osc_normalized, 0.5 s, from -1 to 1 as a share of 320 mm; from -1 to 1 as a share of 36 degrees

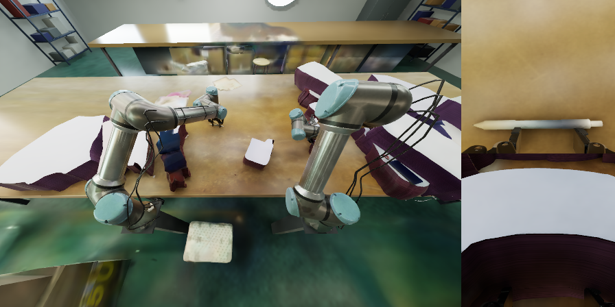R 544 -623 22, -1 -67 -75, -100 1 1, 74. L 699 109 16, 0 0 -100, -24 -97 0, 58. Camera -118 -18 777, 57 1 -82, 0 -100 -1

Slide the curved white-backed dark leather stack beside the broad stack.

[-0.018, -0.091, -0.001, 0.000, -0.004, 0.003, -0.70, 0.082, -0.021, 0.000, 0.000, 0.000, 0.000, -0.31]
